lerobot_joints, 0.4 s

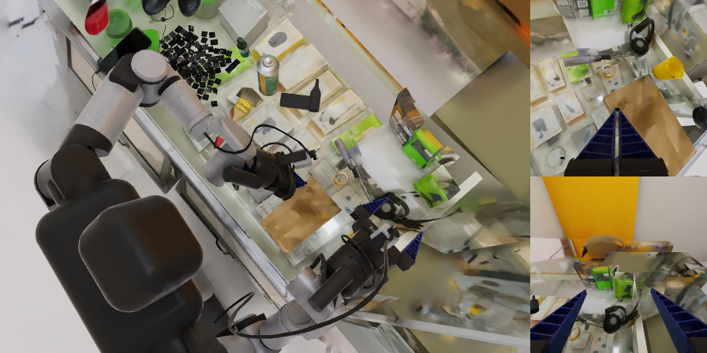R joints -25 -14 -10 -130 -16 71 -88, 538 -227 286, 96 13 -24, 13 -99 1, 103. L joints -69 48 -70 -116 37 60 15, 426 -16 99, 53 -41 -74, -39 -89 21, 7. Camera 213 -160 1379, 11 16 -98, 83 -56 0
{"right_j1.pos": -24.9, "right_j2.pos": -13.9, "right_j3.pos": -9.7, "right_j4.pos": -130.4, "right_j5.pos": -16.1, "right_j6.pos": 71.3, "right_j7.pos": -88.2, "right_grip.pos": 100, "left_j1.pos": -69.1, "left_j2.pos": 47.9, "left_j3.pos": -70.4, "left_j4.pos": -115.9, "left_j5.pos": 37.4, "left_j6.pos": 59.7, "left_j7.pos": 15.0, "left_grip.pos": 7}

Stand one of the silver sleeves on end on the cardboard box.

{"right_j1.pos": -24.9, "right_j2.pos": -13.9, "right_j3.pos": -9.7, "right_j4.pos": -130.4, "right_j5.pos": -16.1, "right_j6.pos": 71.3, "right_j7.pos": -88.2, "right_grip.pos": 100, "left_j1.pos": -62.5, "left_j2.pos": 48.0, "left_j3.pos": -70.8, "left_j4.pos": -115.2, "left_j5.pos": 24.7, "left_j6.pos": 49.1, "left_j7.pos": 18.6, "left_grip.pos": 0}
